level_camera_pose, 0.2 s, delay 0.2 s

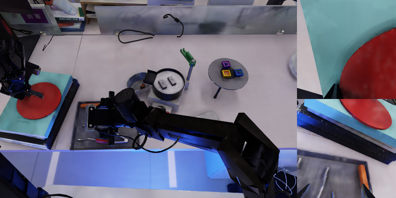R -179 623 295, -85 48 23, 1 -41 91, 55. L -458 613 374, -44 89 9, 88 45 -18, 0. Camera 722, 0 86 51, 100 0 0
R455656324415548523501459591055 L386653343456589509588545482000

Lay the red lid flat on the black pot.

R448650336407527526490415552038 L394651342460591509589541482000
